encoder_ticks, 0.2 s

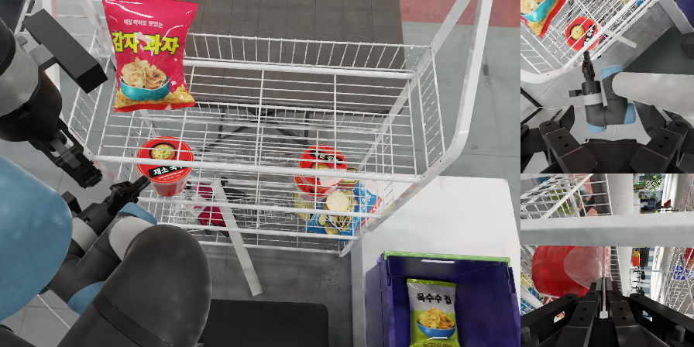R joints -119 -20 78 -136 -164 12, 430 306 -91, 81 -52 -28, 23 -16 96, 3. L joints -203 -116 116 -88 -89 18, 328 260 312, -2 3 -100, -66 -75 -1, 85. Camera 149 7 756, 36 3 -93, 7 -100 0
689,1815,2931,503,186,2186,3,-266,726,3364,1046,1037,2250,85

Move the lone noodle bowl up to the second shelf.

685,1856,2909,432,181,2127,0,-266,726,3364,1046,1037,2250,85
